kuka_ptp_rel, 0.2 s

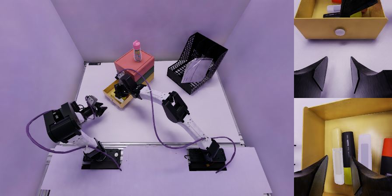R joints 50 150 125 -8 -10 18, 403 245 53, 40 75 -53, 70 -62 -35, 41. L joints 34 95 24 26 69 42, 310 335 52, 74 -62 -26, -65 -76 0, 42. Camera -127 20 854, 52 2 -85, 0 -100 -2

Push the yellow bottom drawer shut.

R: PTP_REL {A1 0.00, A2 -0.05, A3 -0.11, A4 0.05, A5 0.00, A6 0.00}
R: GRIP(41.8)
L: PTP_REL {A1 -0.11, A2 0.01, A3 -0.05, A4 0.34, A5 0.30, A6 -0.14}
L: GRIP(42.5)
